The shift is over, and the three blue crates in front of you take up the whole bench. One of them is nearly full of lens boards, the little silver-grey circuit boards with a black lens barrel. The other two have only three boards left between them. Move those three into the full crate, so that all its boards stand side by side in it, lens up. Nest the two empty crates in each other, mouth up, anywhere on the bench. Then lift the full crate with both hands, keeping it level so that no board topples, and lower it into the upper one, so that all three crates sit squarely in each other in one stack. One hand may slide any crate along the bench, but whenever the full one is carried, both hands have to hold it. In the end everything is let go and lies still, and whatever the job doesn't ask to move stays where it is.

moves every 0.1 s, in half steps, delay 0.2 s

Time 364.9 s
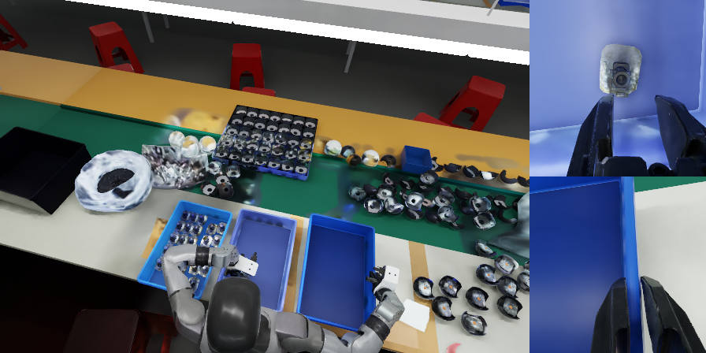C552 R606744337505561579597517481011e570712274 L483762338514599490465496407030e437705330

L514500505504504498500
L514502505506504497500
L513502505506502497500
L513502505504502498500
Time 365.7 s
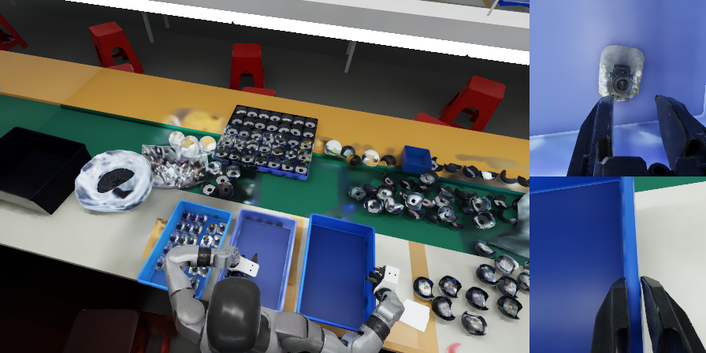C552 R606744337505561579597517481011e570712274 L483765338513599490465495406030e438706330

L513494505506504495500
L513494505504504496500
L513492505504504498500
L513492505
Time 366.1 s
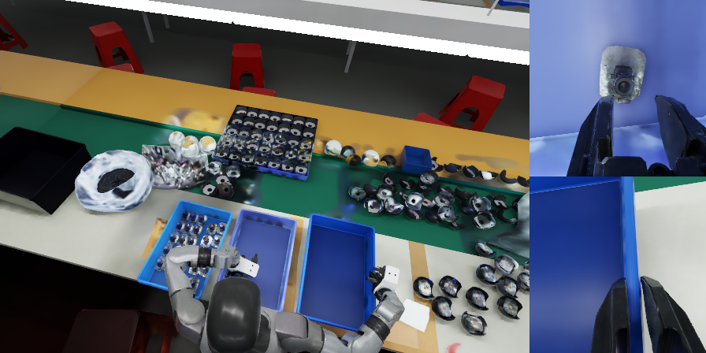C552 R606744337505561579597517481011e570712274 L483766338513599491465496406030e439707330

L509492505
L507494505
L504496504
L504498502
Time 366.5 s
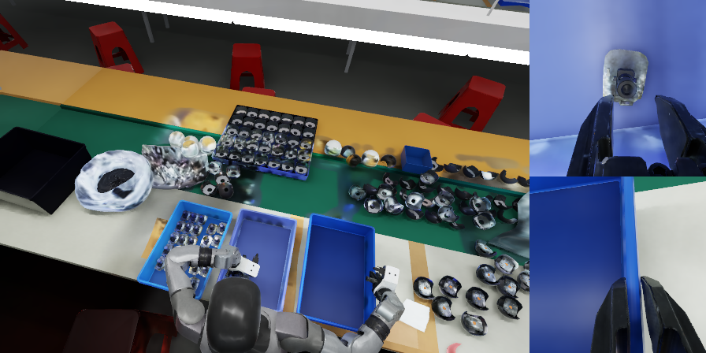C552 R606744337505561579597517481011e570712274 L484765339514599492464497407030e439707330

hold
hold
hold
hold
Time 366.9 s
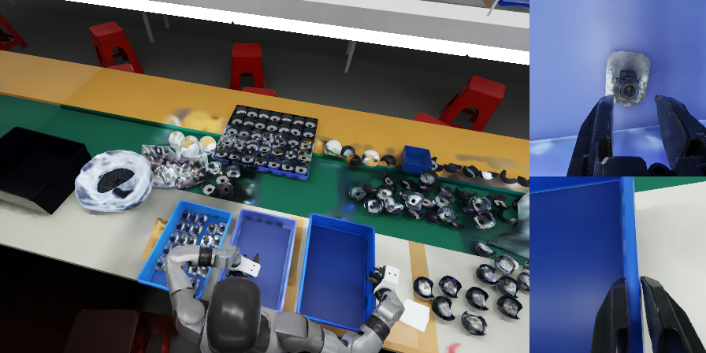C552 R606744337505561579597517481011e570712274 L485765339514599492463498407030e439707330

L500502500
L502506500
L502508500
L500508498
L498510498
L498512496
L498514498
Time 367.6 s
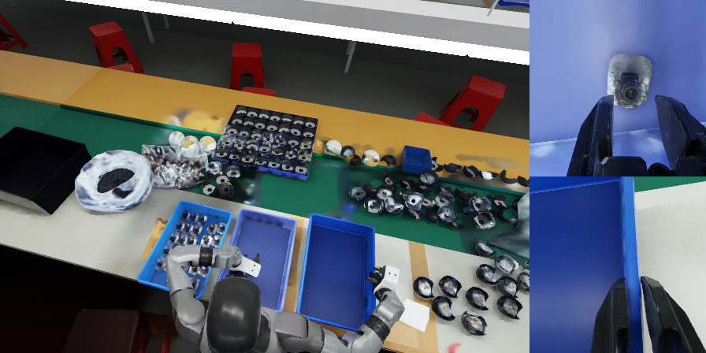C552 R606744337505561579597517481011e570712274 L486765339515599492463498407030e440707330

L498514498
L500514496
L500514496
L498514496
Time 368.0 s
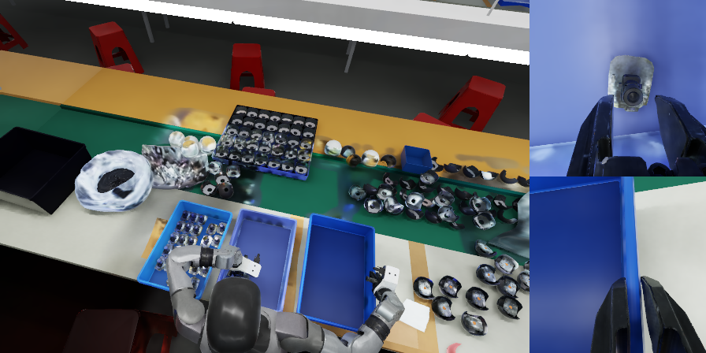C552 R606744337505560579597517481011e570712274 L486766339515599492463498407030e440708330

L496514498
L496514496
L498516496
L498516496
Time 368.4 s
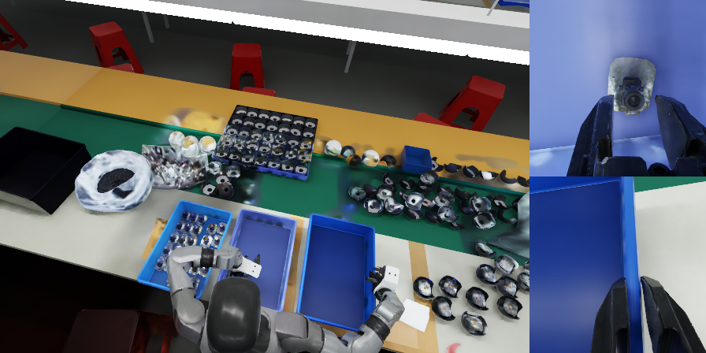C552 R606744337505560579597517481011e570712274 L486768339515599492463498407030e440709330

L498514496
L496514496
L496514496
L497516494
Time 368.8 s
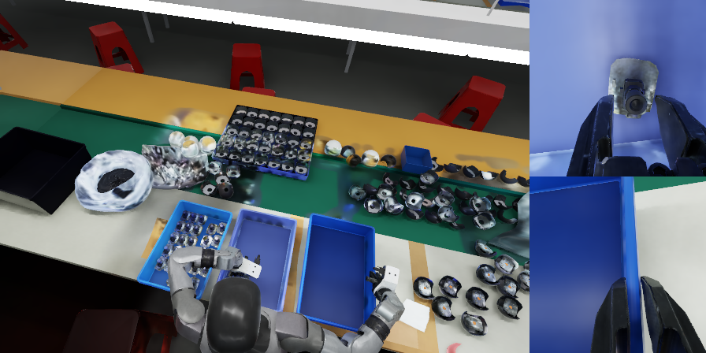C552 R606744337505560579597517481011e570712274 L486769339515599493463498407030e441710330

L498514496
L498514496
L496514496
L495512494
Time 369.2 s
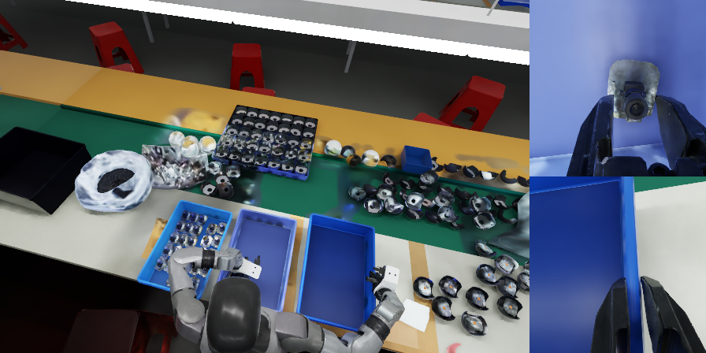C552 R606744337505560579597517481011e570712274 L486771339515599492463498407030e441711330

L495508494
L498506496
L497506494
L497506494
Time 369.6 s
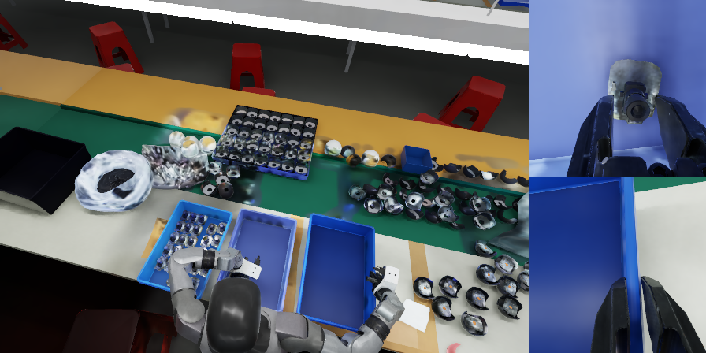C552 R606744337505560579597517481011e570712274 L486772339514599493463498407030e441711330

L498504496
L498502498
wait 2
L500502498500500500471
L500502498500500500471
